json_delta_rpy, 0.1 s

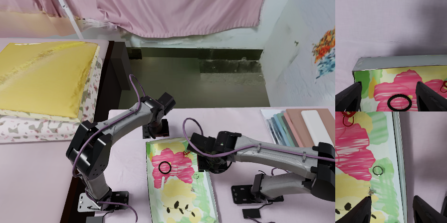R 97 -109 115, 1 5 -100, -3 -100 -5, 43. L 250 88 96, 2 -2 -100, 5 -100 2, 56. Camera -107 43 912, 50 -1 -86, -4 -100 -2

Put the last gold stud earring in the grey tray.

{"right": {"position": {"x": 16.7, "y": -18.6, "z": 4.6}, "rotation": {"roll": 0.1, "pitch": -0.1, "yaw": -0.6}, "grip": 0.55}, "left": {"position": {"x": 28.9, "y": 7.0, "z": -1.8}, "rotation": {"roll": 0.0, "pitch": 0.0, "yaw": -0.6}, "grip": 0.54}}
